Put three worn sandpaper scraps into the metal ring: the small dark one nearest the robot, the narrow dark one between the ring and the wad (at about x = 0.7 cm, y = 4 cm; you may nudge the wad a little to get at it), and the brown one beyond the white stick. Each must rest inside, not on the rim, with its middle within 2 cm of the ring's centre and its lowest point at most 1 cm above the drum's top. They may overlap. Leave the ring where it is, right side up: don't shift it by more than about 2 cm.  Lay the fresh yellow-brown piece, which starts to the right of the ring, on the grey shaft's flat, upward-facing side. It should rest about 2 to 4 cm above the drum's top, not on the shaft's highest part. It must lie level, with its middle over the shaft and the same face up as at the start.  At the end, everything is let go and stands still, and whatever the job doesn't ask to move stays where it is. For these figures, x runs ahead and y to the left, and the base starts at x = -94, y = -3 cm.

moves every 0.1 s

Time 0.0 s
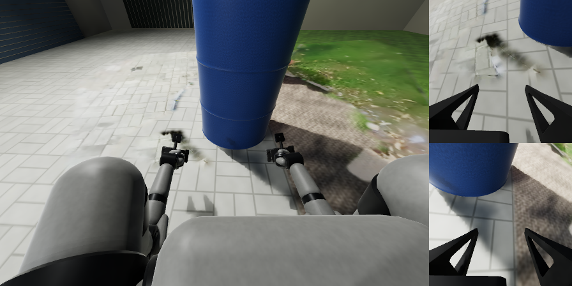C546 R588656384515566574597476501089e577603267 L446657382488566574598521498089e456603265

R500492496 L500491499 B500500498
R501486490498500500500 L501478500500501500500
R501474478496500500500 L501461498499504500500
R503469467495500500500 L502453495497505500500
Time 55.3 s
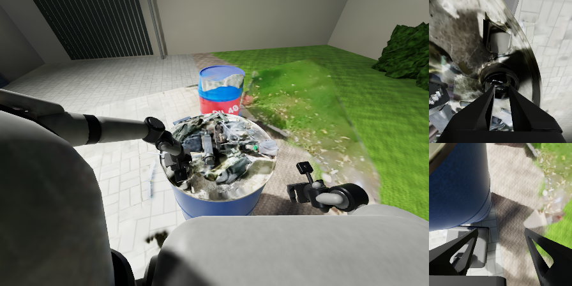C546 R590644322508585552598485509089e600592221 L465635340499600499405499470026e428529284

L501502501
L500499502
L500498502500500500514
L500498502500500500508
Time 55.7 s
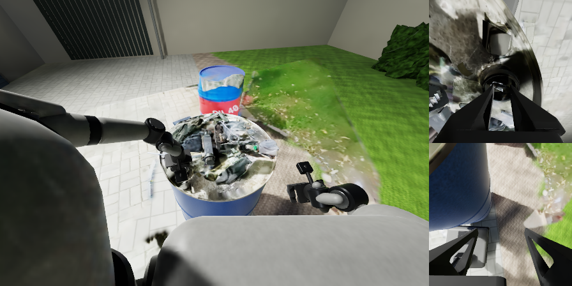C546 R590644322508585552598485509089e600592221 L465636340499600499405499470033e428529284

L500498502
L501498502
L501498501
hold
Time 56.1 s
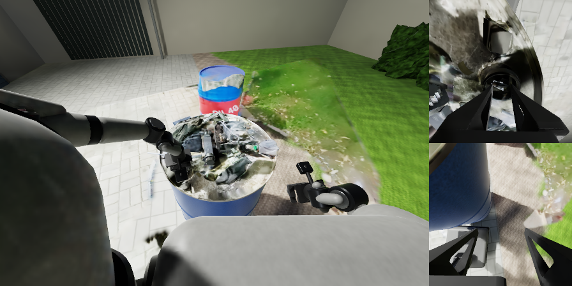C546 R590644322508585552598485509089e600592221 L465636340499600499405499470034e428529284

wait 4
L500495500500500500493
L500491500500500500493
L501488500500497500500
L502485500500494500500
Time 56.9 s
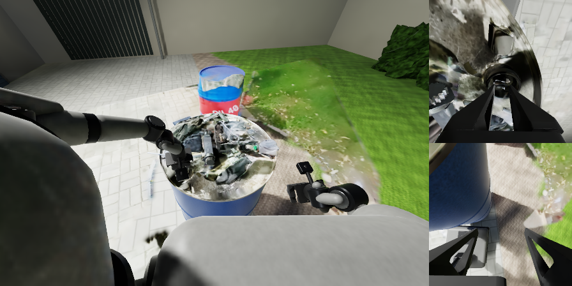C546 R590644322508585552598485509089e600592221 L466633339500600498405500469028e428528284

L508490499500488501500
L514496499501483501500
L520500494500483501500
L521501492499485501500
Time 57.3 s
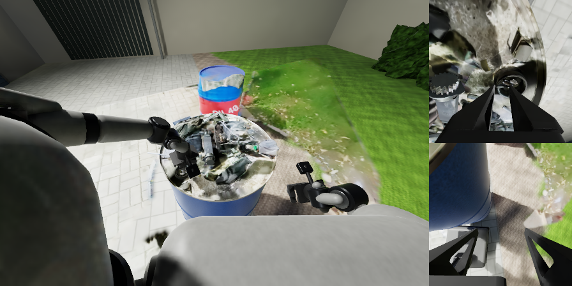C546 R590644322508585552598485509089e600592221 L472631339500600500414500449028e427527283

L518500495499488500500
L516500496499490500500
L512501495499492501500
L510501495499494501500
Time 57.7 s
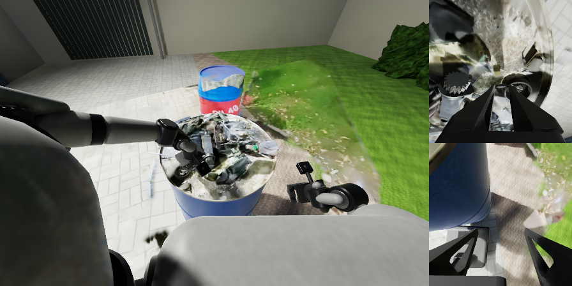C546 R590644322508585552598485509089e600592221 L478630339500600500422500438028e428527284

L508501495499494500500
L507501496500494500500
L505502496499496501500
L506502495499496500500
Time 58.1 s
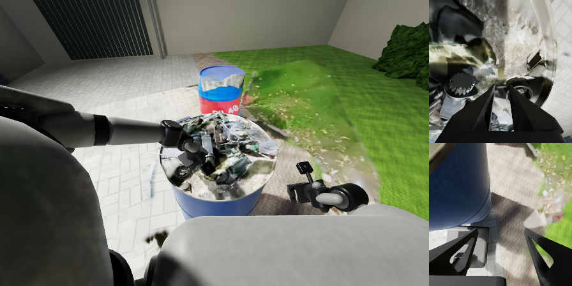C546 R590644322508585552598485509089e600592221 L481630339500600501426500433028e428528284

L507502495499495500500
L506502495499497500500
L503502496
L500502496
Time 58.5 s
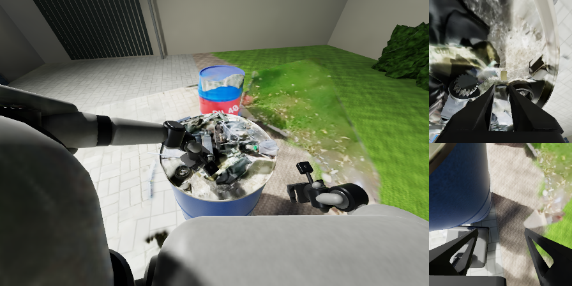C546 R590644322508585552598485509089e600592221 L482630338500600501427501431028e429528285

L499502496
L499502496
L499502496
L500501497
hold
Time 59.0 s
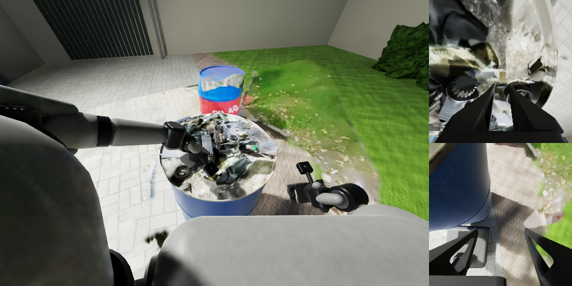C546 R590644322508585552598485509089e600592221 L482630338500600500428500431028e429528285

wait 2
L497500500500502500500
L494500501500504500500
L487500502500510500500
L480499505501514501500
